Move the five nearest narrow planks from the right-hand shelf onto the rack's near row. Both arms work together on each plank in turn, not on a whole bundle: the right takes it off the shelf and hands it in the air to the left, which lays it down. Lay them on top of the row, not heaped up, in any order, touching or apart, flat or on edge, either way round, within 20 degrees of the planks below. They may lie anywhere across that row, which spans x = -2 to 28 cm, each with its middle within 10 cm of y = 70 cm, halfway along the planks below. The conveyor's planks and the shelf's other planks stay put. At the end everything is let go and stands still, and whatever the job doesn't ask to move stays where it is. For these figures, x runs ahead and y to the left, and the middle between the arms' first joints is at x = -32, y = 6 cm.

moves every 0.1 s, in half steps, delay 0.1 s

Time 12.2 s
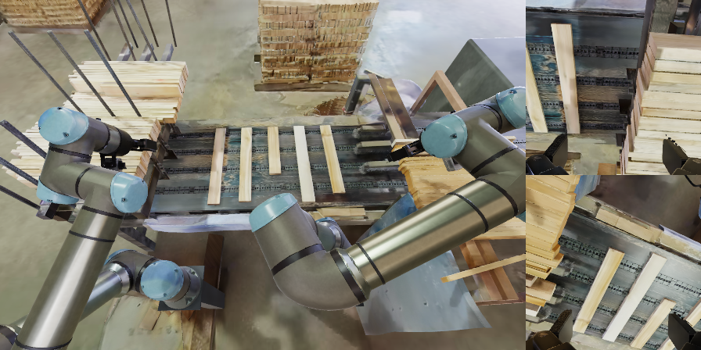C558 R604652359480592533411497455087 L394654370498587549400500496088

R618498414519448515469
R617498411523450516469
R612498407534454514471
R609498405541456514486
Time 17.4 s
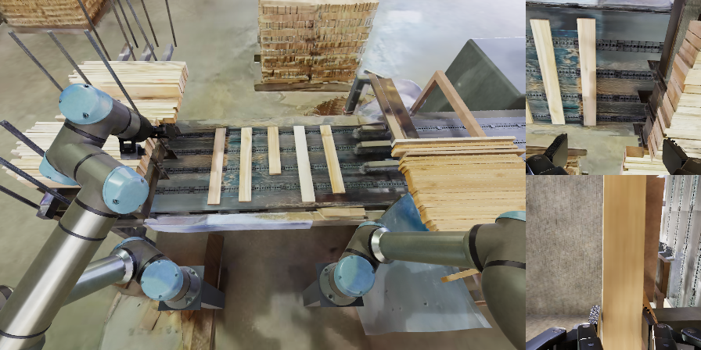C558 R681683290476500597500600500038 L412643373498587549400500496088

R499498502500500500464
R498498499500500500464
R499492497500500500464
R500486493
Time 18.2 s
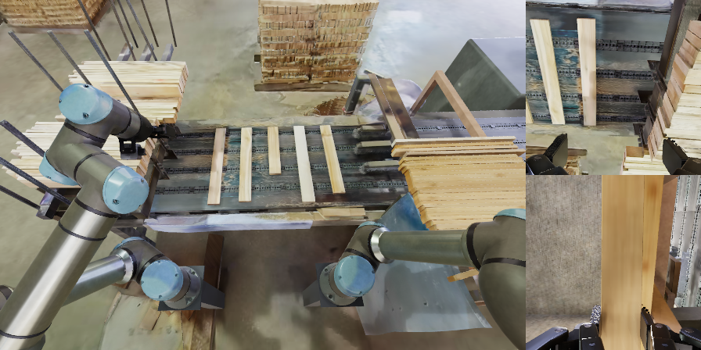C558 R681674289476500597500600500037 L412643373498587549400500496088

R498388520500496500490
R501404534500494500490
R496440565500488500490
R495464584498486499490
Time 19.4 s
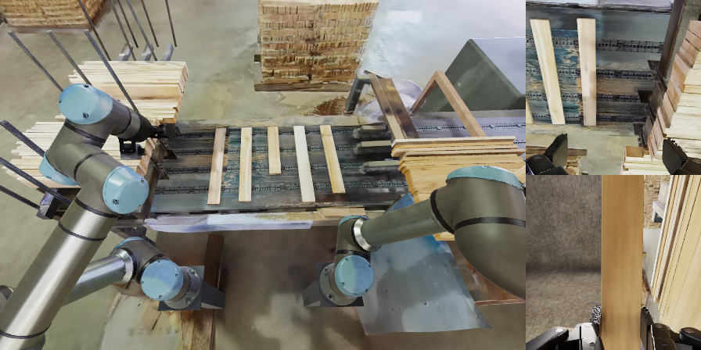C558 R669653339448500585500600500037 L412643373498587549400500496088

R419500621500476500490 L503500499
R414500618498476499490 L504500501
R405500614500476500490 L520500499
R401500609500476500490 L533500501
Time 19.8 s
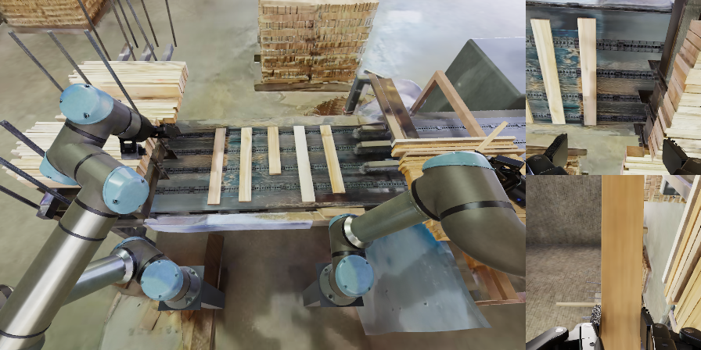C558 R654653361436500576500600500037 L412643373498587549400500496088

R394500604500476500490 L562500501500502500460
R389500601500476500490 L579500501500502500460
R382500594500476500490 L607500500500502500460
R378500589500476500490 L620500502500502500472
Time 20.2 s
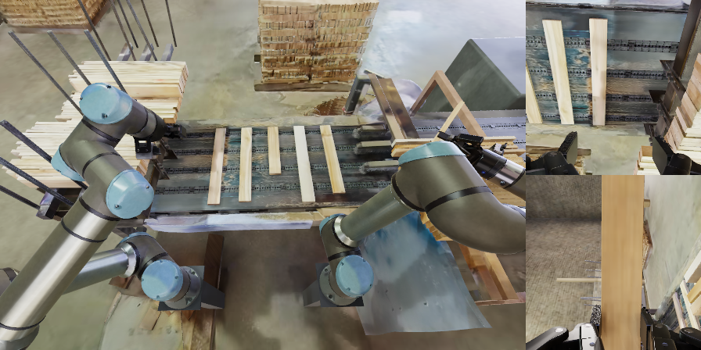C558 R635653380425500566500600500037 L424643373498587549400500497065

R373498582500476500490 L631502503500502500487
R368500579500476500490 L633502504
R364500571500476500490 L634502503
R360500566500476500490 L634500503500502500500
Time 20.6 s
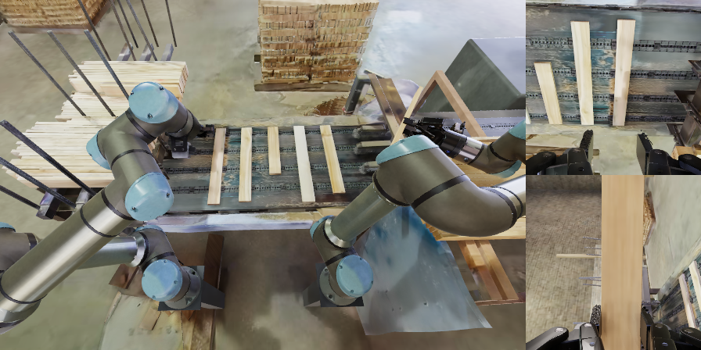C558 R615653394416500555500600500037 L444643374499587549400500498044

R354500557500476500490 L634502503
R350500552500476500490 L634502503
R346500540500476500490 L636502504500502500500
R345500534500476500490 L634500503
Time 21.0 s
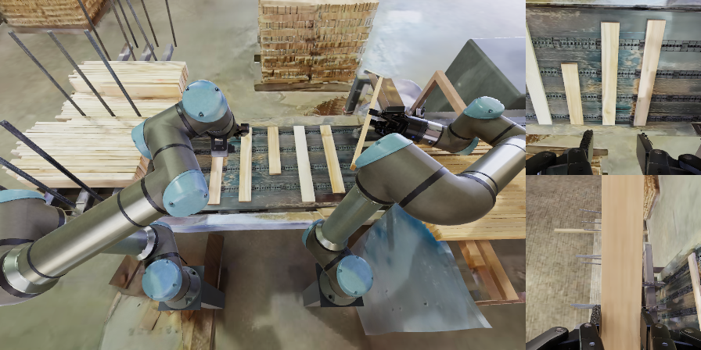C558 R585653406408500540500600500037 L472643375499587549400500499044

R340500524500476500490 L633500504500504500500
R339500518500476500490 L630500502
R337500507500476500490 L615502502
R336498499500476500490 L604500501
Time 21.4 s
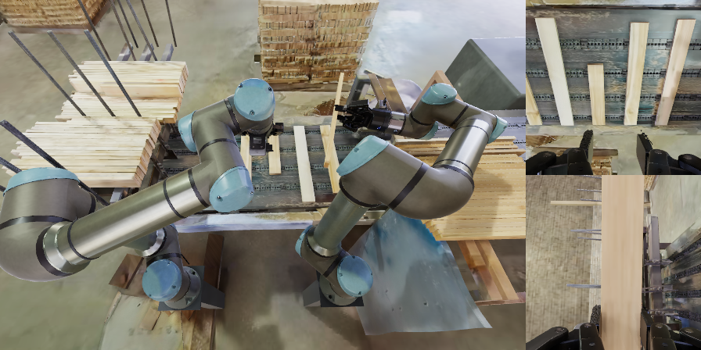C558 R556653410403500525500600500037 L496643375500587549400500501044

R338498485500476500490 L575502501502502501500
R341500478500476500490 L556500500
R360500471500480500490 L527502499
R377500471500482500490 L517500500
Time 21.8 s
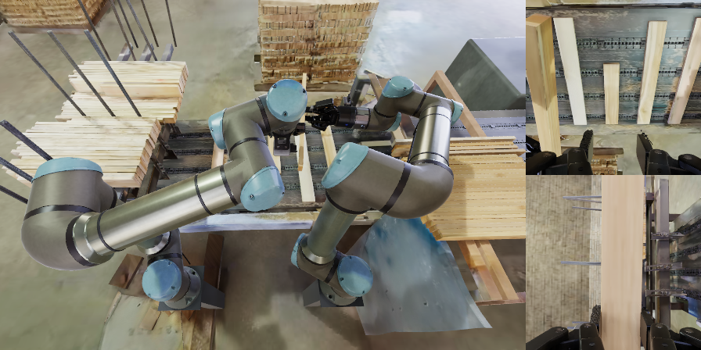C558 R530653409401500512500600500037 L508644376500587550400499502044

R412500473501488498490 L504502501
R434500479500490500490
R466500486
R481500492
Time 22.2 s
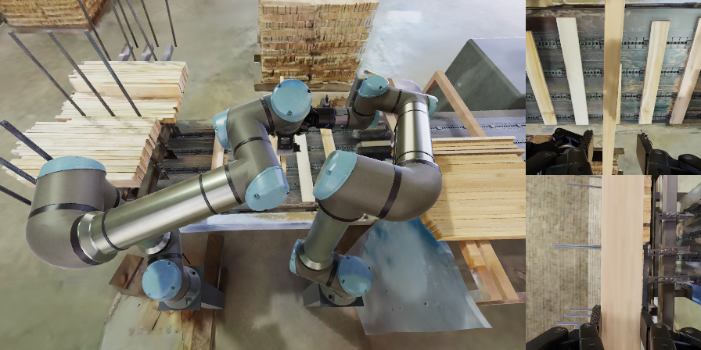C558 R510653403400500502500600500037 L511644376500587550400499501044

R496500499
hold
hold
hold
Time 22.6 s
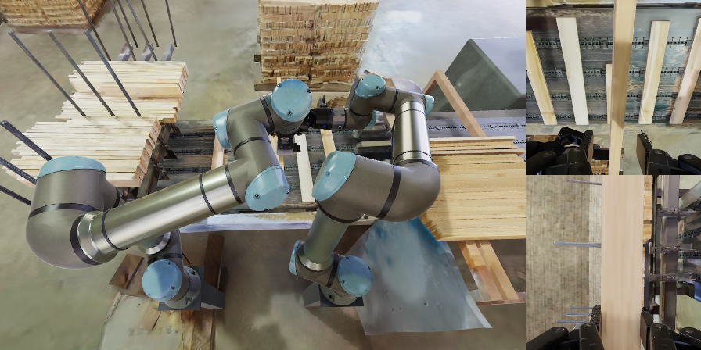C558 R509653403400500502500600500037 L511644376500587550400499501044

hold
L499504502
L498508503
L496526512
L495538521
L495548528
L498550528
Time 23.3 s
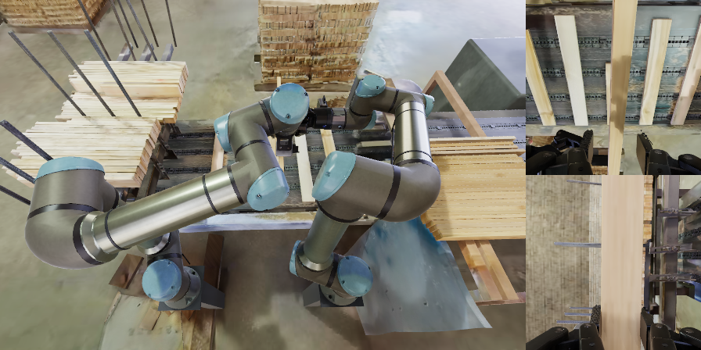C558 R509653403400500502500600500037 L510648378500587550400500501044

L499538519500500500460
L500524510500500500460
L501508503500500500460
L499504502500500500472
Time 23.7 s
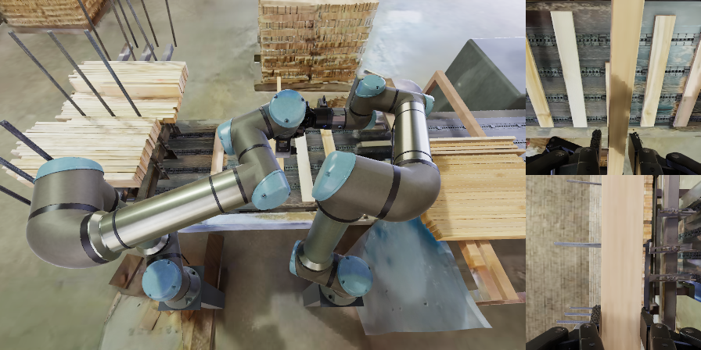C558 R509653403400500502500600500037 L510654382501586550400500501021

L498502499500500500487
L498502499500500500487
L498502499500500500487
hold
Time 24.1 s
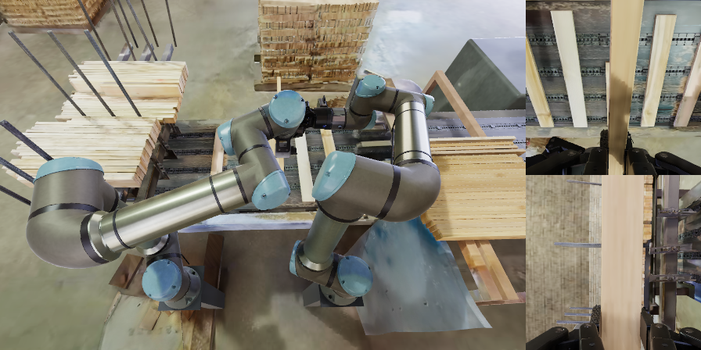C558 R509653403400500502500600500037 L510654382501586550400500501014

R501500498500498500520
R503500499500498500520
R506502499500500500520
R506502502500502500512
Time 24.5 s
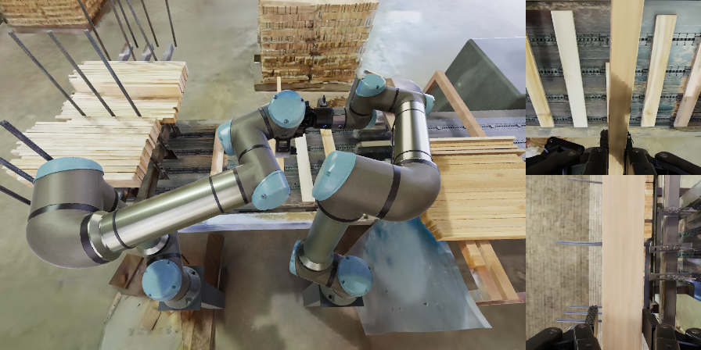C558 R509653403400500501500600500049 L510654382501586550400500502014

R515502503
R521500505500504500500
R558500508500510500500 L492500497500498500490
R587502511500516500500 L485500497500494500490
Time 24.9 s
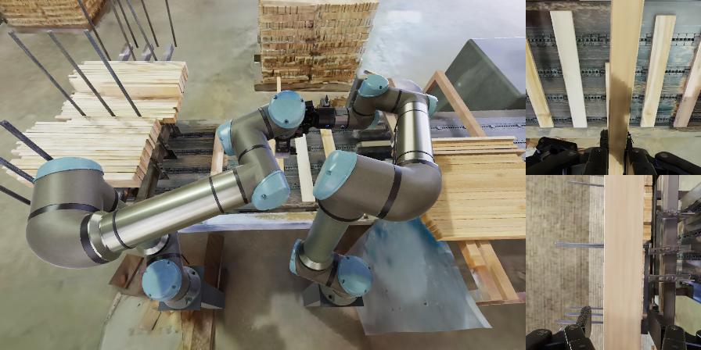C558 R512653403400500503500600500056 L510654382501586550400500501014

R628502508500522500500 L464498492500480500490
R648502504500526500500 L447498488500470500490
R663502496500530500500 L418494482500454500490
R665500490500530500500 L399492481500448500490
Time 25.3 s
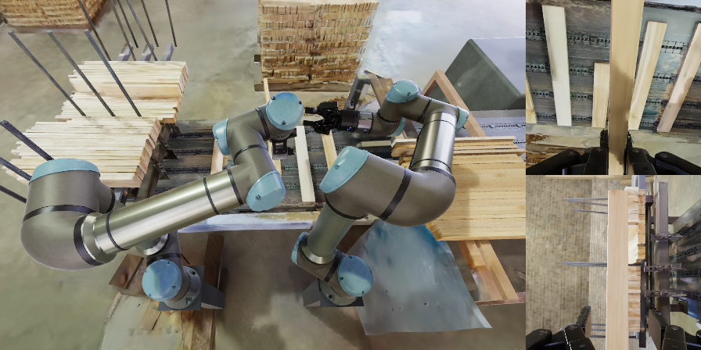C558 R535653405401500517500600500056 L502654380493587550401499488014

R660500479500530500500 L373486480500442500490
R659500473500530500500 L358484480501442498490
R653502465500530500500 L347480482501440498490
R652502459498530499500 L346484484501440498490
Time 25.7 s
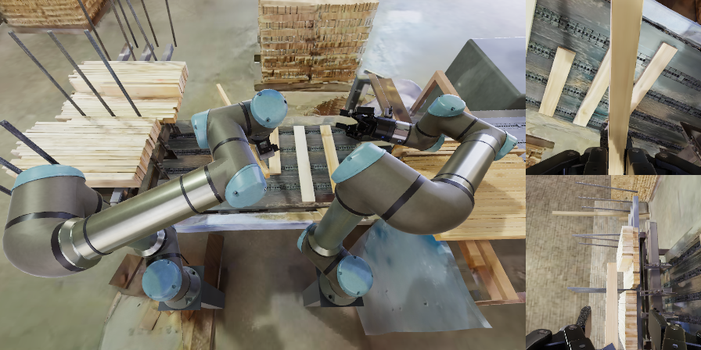C558 R564653401407500536500600500056 L479652376476586544411500454014

R645502452498530499500 L347486489500440500490
R642500449500530500500 L346488491500442500490
R636502443500530500500 L346492494500442500490
R633500441500530500500 L346494494500442500490
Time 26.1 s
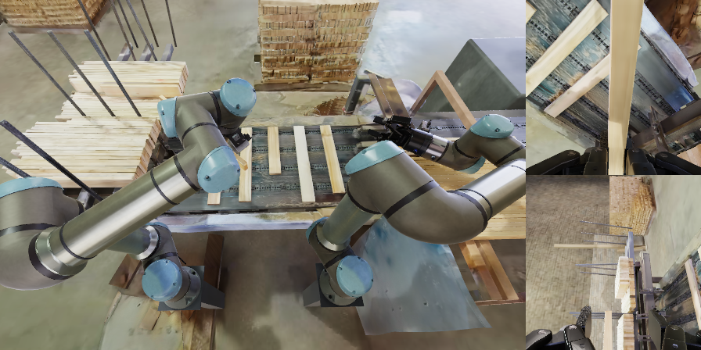C558 R591653392415500553500600500056 L451650374461586533435500424014

R629502433500530500500 L347498497502440501490
R627500432500530500500 L346498498502440501490
R623502427500530500500 L345500507502440501490
R619502426499530502500 L345500517500442500490
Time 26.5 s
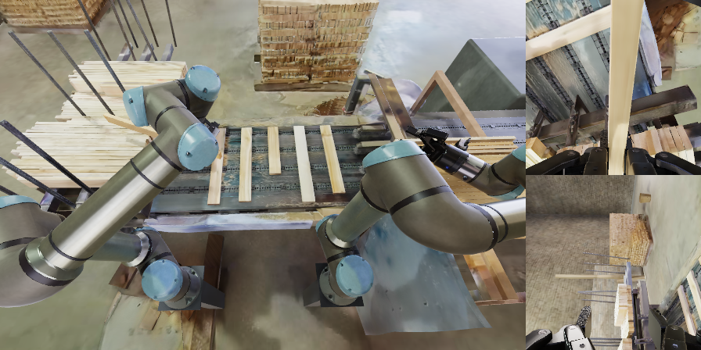C558 R615653380427500568500600500056 L422650374451586517467500405014

R615502421502530501500 L346500537500450500490
R614500418500530500500 L347500550500456500490
R611500413500530500500 L346500569500472500490
R610502411499530502500 L346500579500484500490
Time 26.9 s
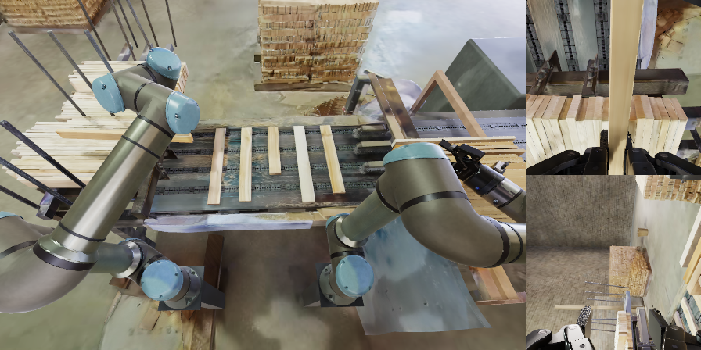C558 R636653366441500581500600500056 L394650381449586501498500400014

R606502406500530500500 L352498585
R604502402500530500500 L359498585
R599502395500530500500 L379500577
R595502393502530501500 L396500569
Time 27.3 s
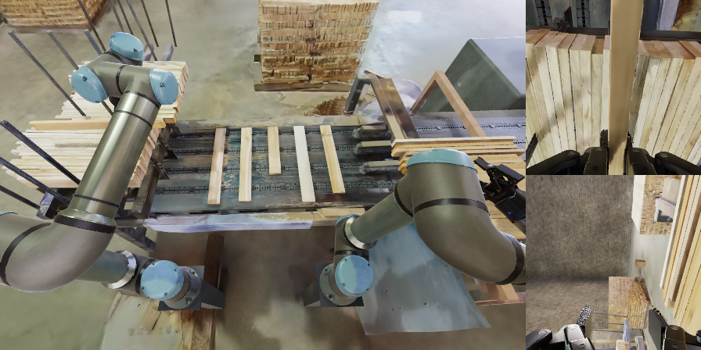C558 R653653351455500589500600500056 L370649394449586499502500400014

R592502388500530500500 L429502551
R589502384500530500500 L447504539
R583502375500530500500 L472516522
R578502372500530500500 L484526513
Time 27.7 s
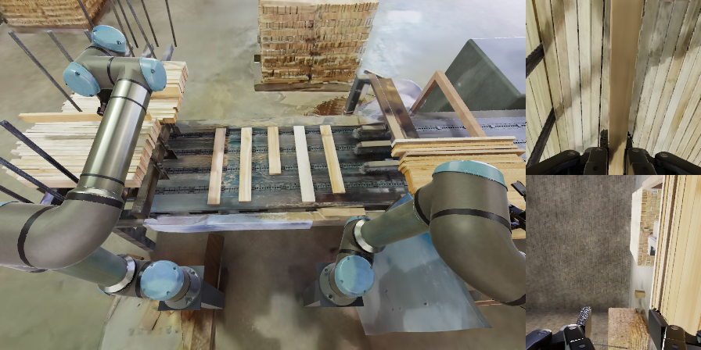C558 R669653331473500596500600500056 L355650404449586499502500400014

R566506376500528500500 L495538504
R558512384500526500500 L497544501
R542532407502520501500 L499540502
R533550428500516500500 L499536502
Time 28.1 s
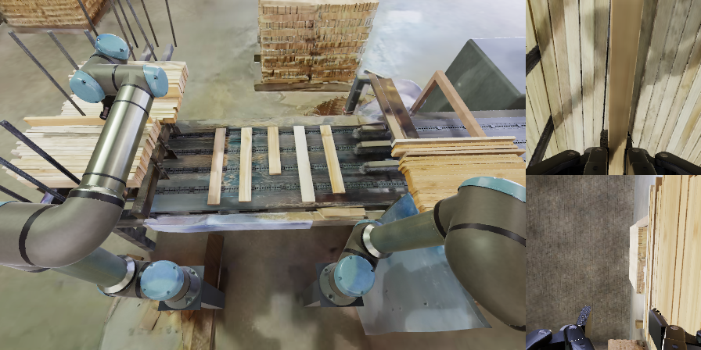C558 R683654307492500600500600500056 L353657405449586499502500400014

R516564460500508500500 L499522502
R509564477 L500512500
R502546494
R502528497
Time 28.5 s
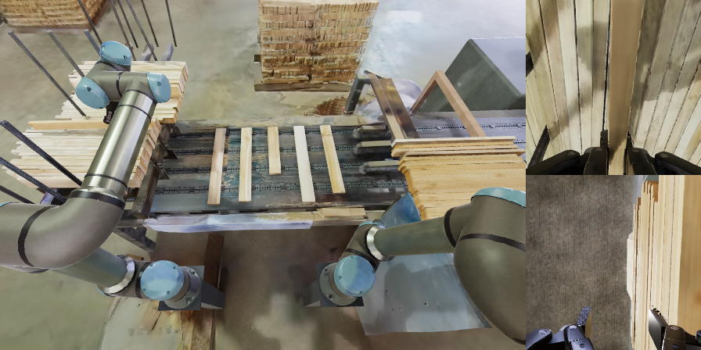C558 R686664299497500600500600500056 L353661405449586498502500400014

R500512500
R501508498
hold
hold
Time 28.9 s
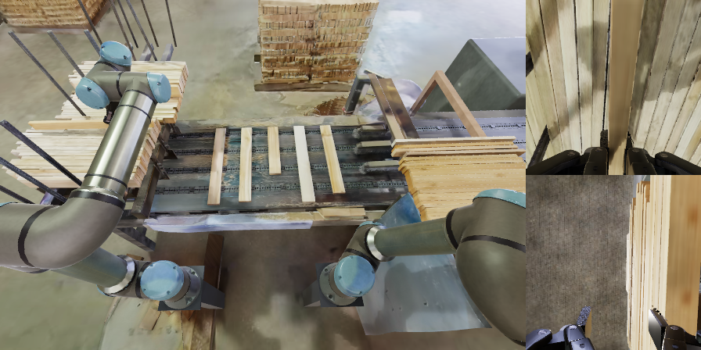C558 R686666299497500600500600500056 L353661405449586499502500400014

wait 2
R500506500
R499510502 L500502500
R499530504 L500504500
R500546507 L500506500
R500564510 L500506500
R501570513 L500506500
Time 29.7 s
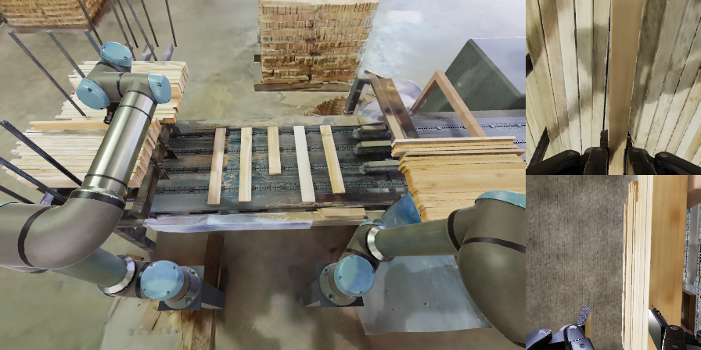C558 R686671299497500600500600500056 L353661405449586499502500400014

R499560519 L500504500
R500546524 L500504500
R500522529 L500506500
R500510529 L500506500
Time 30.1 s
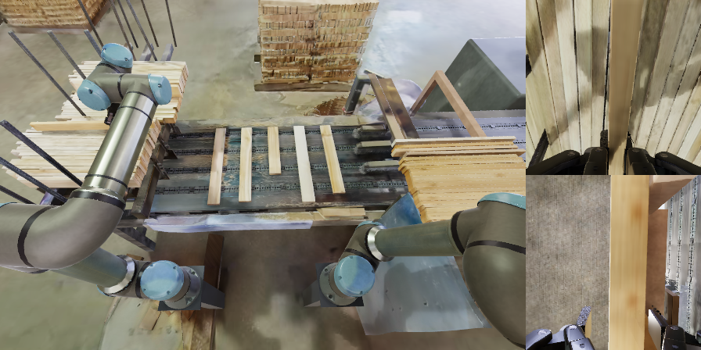C558 R686682302497500600500600500056 L353662405449586499502500400014

R500502522 L500506500
R499500516 L500504500
R500498507500502500460 L500504500500500500514
R499498504500502500460 L500502500500500500513
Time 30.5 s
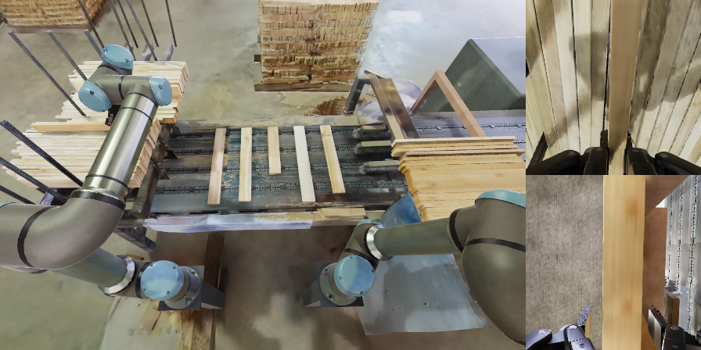C558 R686683306497500600500600500055 L353663405449586499502500400014

R499498502500500500460 L500500500500500500513
R500498500500500500462 L500500500500500500505
R500498500500500500464
R502500501500500500464
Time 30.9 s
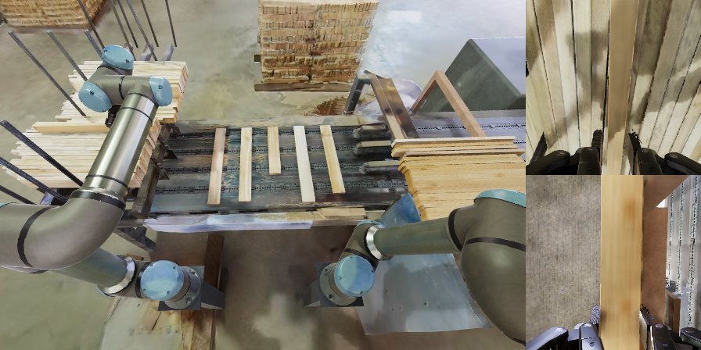C558 R686683306498500600500600500037 L353664405449586499502500400027

R499500502500500500464
R499494497 L500494500
R501488496 L500486500
R501456496 L503454499
R499430497 L503428499
R499396502 L514410500
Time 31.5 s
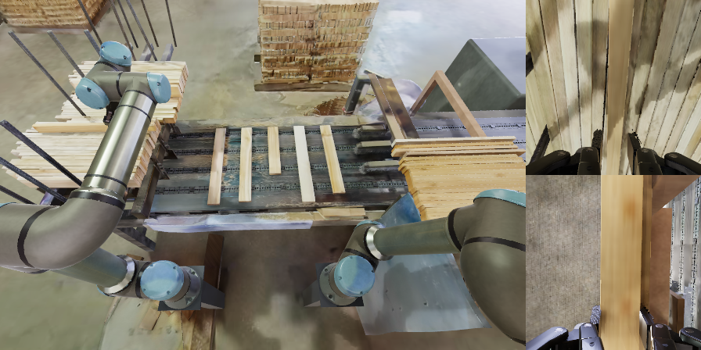C558 R686679306498500600500600500037 L354659405449586499502500400026

R498384503 L524412500
R495388521500496500490 L548436497
R494402537500492500490 L563462493
R487438569500486500490 L589490484
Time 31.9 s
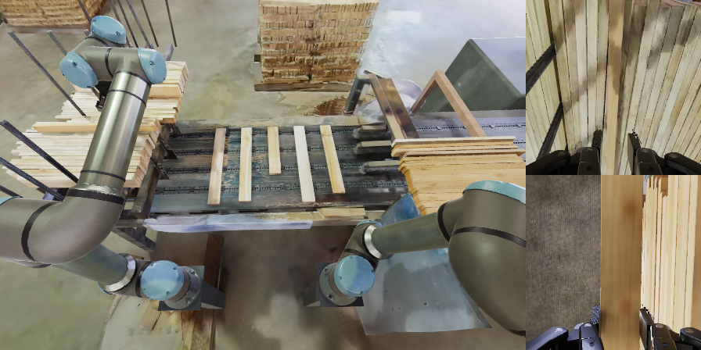C558 R686659307496500600500600500037 L359644405449586499502500400026

R479464587498482499490 L601494477
R464490616500476500490 L616500466
R456494628500474500490 L622500460500502500500
R443498636500470500490 L627502449500508500500
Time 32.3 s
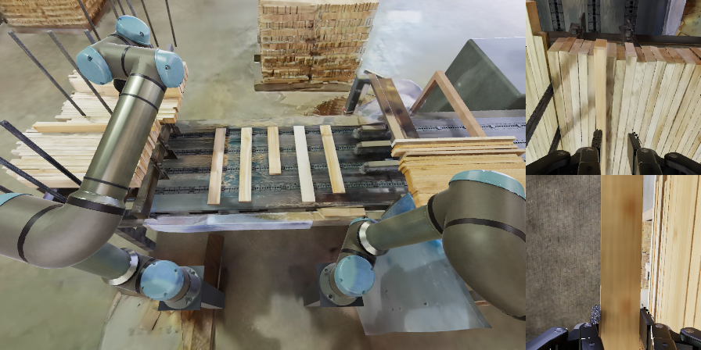C558 R682653321486500599500600500037 L375643401449586499502500400026

R434498634500470500490 L626502444500512500500
R424498632500470500490 L625502438498522499500
R416498629500472500490 L626500436498530499500
R409498622500470500490 L628500438498540499500
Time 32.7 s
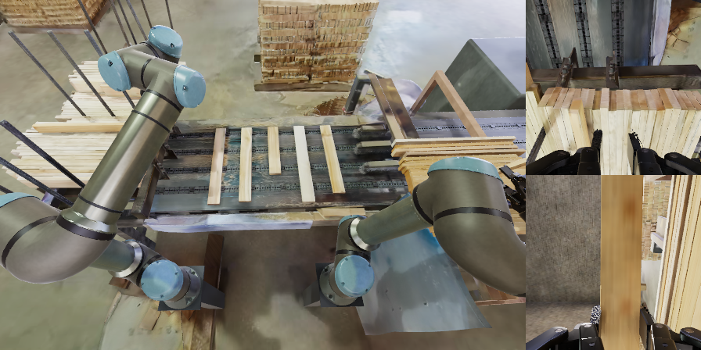C558 R669653348466500594500600500037 L401643390449586504492500400026

R404500618500470500490 L628500440500544500500
R397500611500470500490 L627500446500548500518
R390498607500470500490 L626500451500550500518
R385498600500470500490 L625500462498550499518
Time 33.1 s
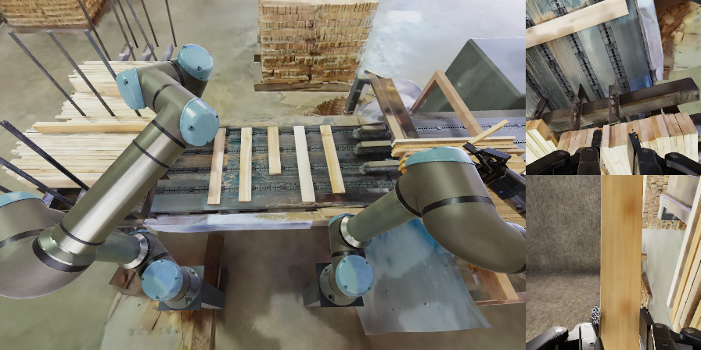C558 R652653369449500586499600500037 L425643380452586518465500406033

R380498597500470500490 L627500471498550499506
R376500589500470500490 L626500482498550499500
R372500584501470498490 L627500488500550500500
R366500578501470498490 L627502495500550500500
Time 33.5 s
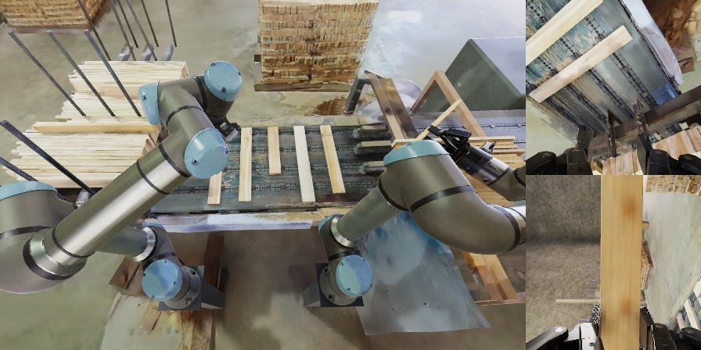C558 R630653387433500574499600500037 L448643375461587532437500422045

R362498573500470500490 L629502499500550500500
R358498565500470500490 L627502502500552500500
R356498561500470500490 L628500505500550500500
R352498553500470500490 L628500505499550502500
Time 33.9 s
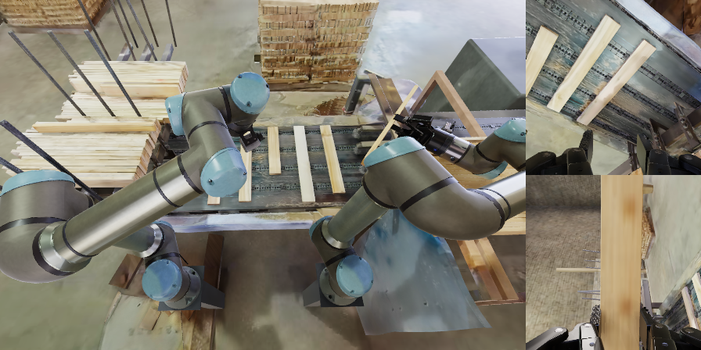C558 R605653400420500560500600500037 L471643374473587542416500446045

R349498547500470500490 L629502504499550502500
R347500535500470500490 L621502503500550500500
R343500530500470500490 L617500503500548500500
R341500519500470500490 L598502502500542500500
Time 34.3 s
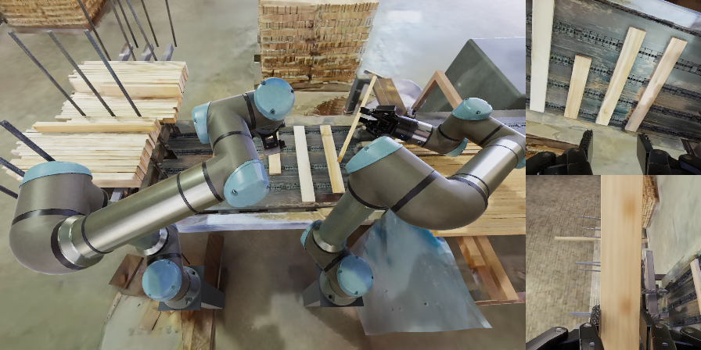C558 R577653408410500544500600500037 L494643375488587549403500475045

R340500514500470500490 L587502501499538502500
R338500503500470500490 L559502502500528500500
R338500495500470500490 L545502502499522502500
R340500482500472500490 L524500500500512500500
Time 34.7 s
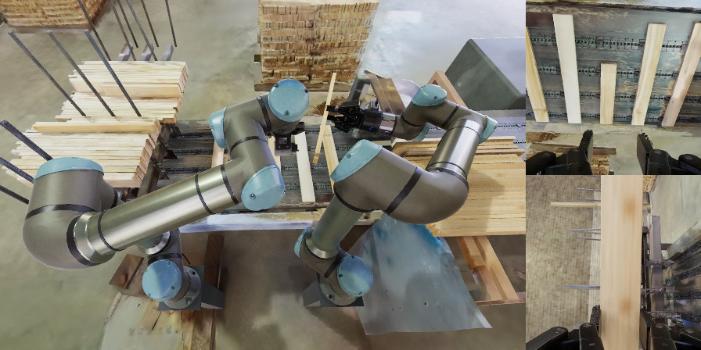C558 R548653409403500526500600500037 L508643376499587550400500497045

R344500476500472500490 L514502500499506502500
R362498468500474500490 L506500499
R379498468500476500490
R414498473500484500490
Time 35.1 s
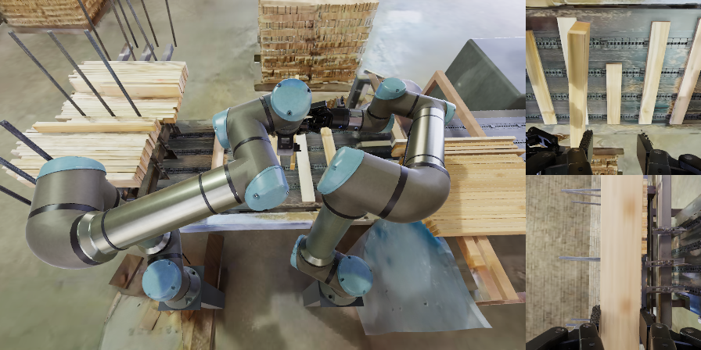C558 R521653405400500509500600500037 L511643376500587550400500501045

R434500479500488500490
R465500488
R478500492
R494500498
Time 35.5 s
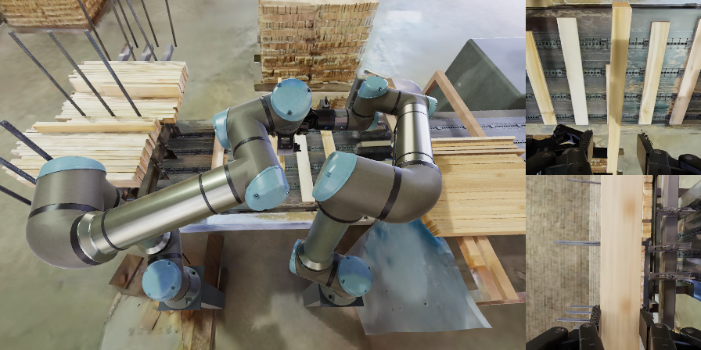C558 R510653402400500502500600500037 L511643376500587550400500501045

R497498498
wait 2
L498504503
L498508506
L497526515
L497540522
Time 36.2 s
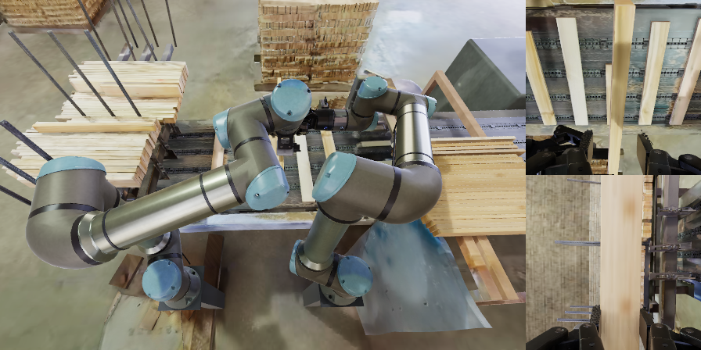C558 R510653401400500502500600500037 L510644376500587550400500501045

L498550528
L500550529
L500536522500500500460
L498522513500500500460
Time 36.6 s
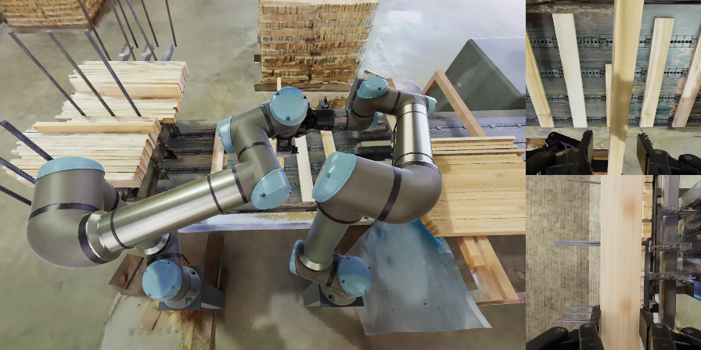C558 R510653401400500502500600500037 L510653381500587550400500501044

L499506504500500500460
L499504502500500500472
L499502502500500500486
L499502502500500500487
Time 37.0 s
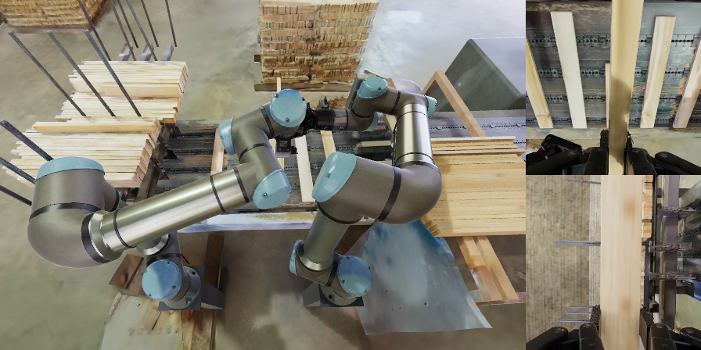C558 R510653401400500502500600500037 L510654382500587550400500501013

L499502502500500500487
R501500498500500500519 L500502500500500500487
R503500499500500500520
R504500498500500500520
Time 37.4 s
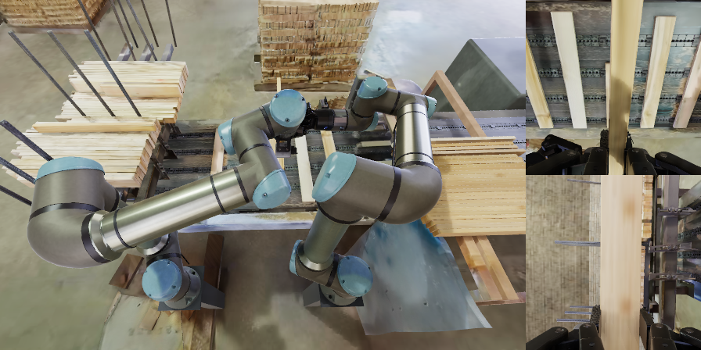C558 R510653401400500502500600500041 L510654382500587550400500501013

R507500500500500500512
R517500504500502500500
R524500507500504500500
R561500510500512500500 L491500499500498500490
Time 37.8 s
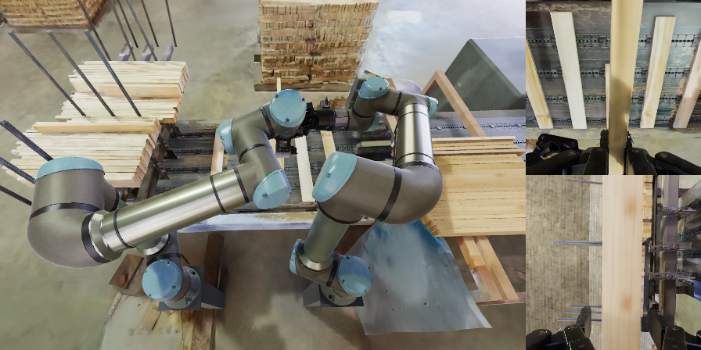C558 R511653401400500502500600500057 L510654382500587550400500501013

R590500511500516500500 L485500497500496500490
R632502509500524500500 L461498493500482500490
R652502505500526500500 L445496489500470500490
R670500496500532500500 L415494483501454498490
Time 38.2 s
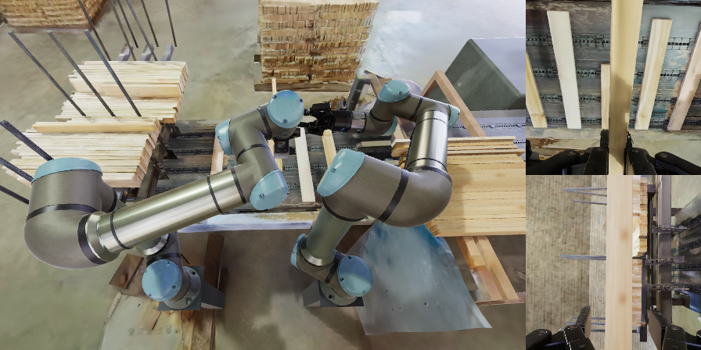C558 R525653403401500511500600500057 L508655381499587549400500498013

R670500489500532500500 L397490480501446498490
R668500477498532499500 L371486479501442498490
R666502471498532499500 L358484480500440500490
R660500462500532500500 L347482482502442501490
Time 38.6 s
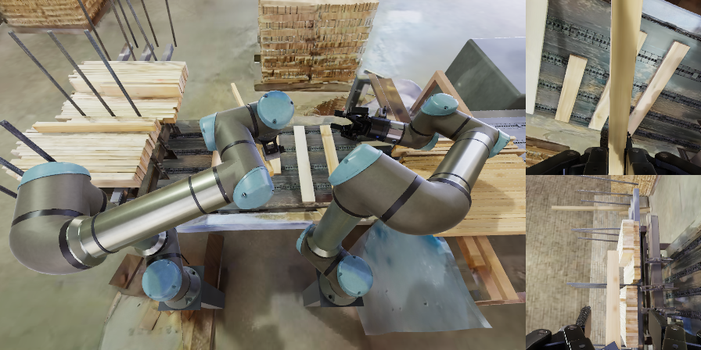C558 R556653401405500530500600500057 L490654378483587547406500466013

R656500457500532500500 L344482483502440501490
R649500449500532500500 L343484489500442500490
R647500446500532500500 L343488492500440500490
R641502439501532498500 L344492494500440500490
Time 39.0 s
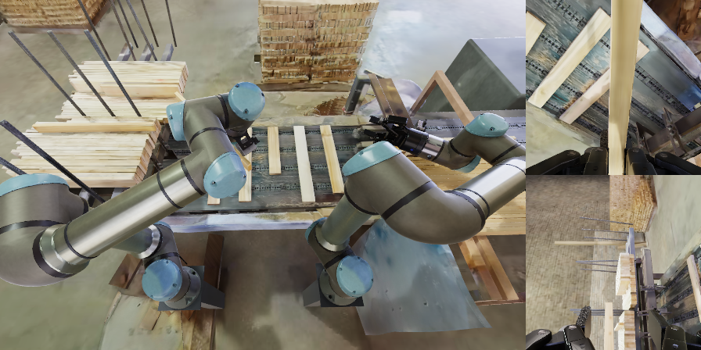C558 R588653392414500551500600500057 L458650375465586536428500431013

R638500437501532498500 L345494493502440501490
R632502431500532500500 L344496494500440500490
R629500429500532500500 L345498496500442500490
R627502422500532500500 L344498502500442500490
